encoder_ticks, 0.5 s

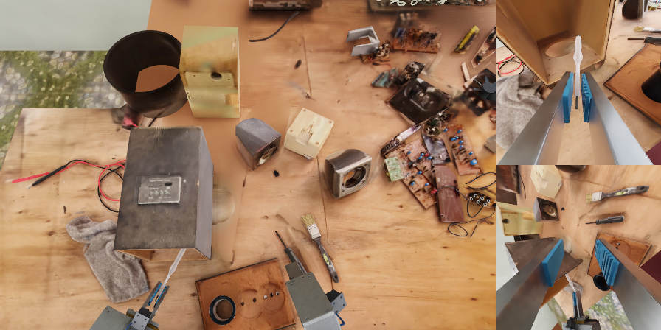R joints 144 -97 44 103 9 -117 -52, 446 -194 212, 62 4 -78, -76 -22 -62, 39. L joints -97 -85 150 -105 25 55 -28, 475 83 91, 74 -42 -53, -57 -80 -17, 10. Torso joints 78. Base. Camera 437 -106 803, 39 -6 -92, -17 -99 -1
3690,942,2546,3215,2149,721,1452,39,941,1080,3758,858,2331,2677,1724,10,78,0,0,2048

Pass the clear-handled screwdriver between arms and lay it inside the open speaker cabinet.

3690,941,2546,3215,2149,721,1452,40,825,932,3736,1143,2429,2718,1432,0,78,0,0,2048
